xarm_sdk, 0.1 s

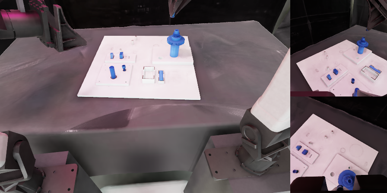R 387 -135 187, 56 25 -79, 43 -90 2, 10. L 330 157 156, 59 -75 -29, -78 -62 2, 73. Camera -137 -2 393, 68 -5 -73, -10 -99 -3
right.set_servo_cartesian([387.1, -135.3, 187.2, 178.5, -37.8, 26.2])
right.set_gripper_position(115)
left.set_servo_cartesian([329.9, 156.6, 155.8, 176.4, -73.4, -48.0])
left.set_gripper_position(841)

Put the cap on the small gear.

right.set_servo_cartesian([380.8, -156.5, 200.7, 177.5, -41.8, 29.1])
right.set_gripper_position(0)
left.set_servo_cartesian([329.9, 156.5, 155.9, 176.7, -73.4, -48.2])
left.set_gripper_position(850)
